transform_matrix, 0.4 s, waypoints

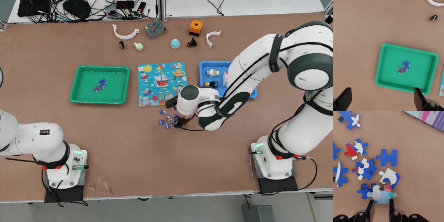R 152 -83 34, 1 2 -100, 48 -87 -1, 25. L 530 491 506, 0 4 -100, 10 -99 -4, 90. Camera -233 9 1076, 41 0 -91, -4 -100 -1
right matrix: 0.875 0.485 0.006 0.152 0.485 -0.875 0.017 -0.083 0.013 -0.012 -1.000 0.034; gripper: 0.025
left matrix: 0.995 0.103 0.003 0.530 0.102 -0.994 0.039 0.491 0.007 -0.039 -0.999 0.506; gripper: 0.090

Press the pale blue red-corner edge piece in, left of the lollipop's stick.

right matrix: 0.987 0.158 -0.006 0.256 0.158 -0.987 0.000 0.036 -0.005 -0.001 -1.000 0.051; gripper: 0.015
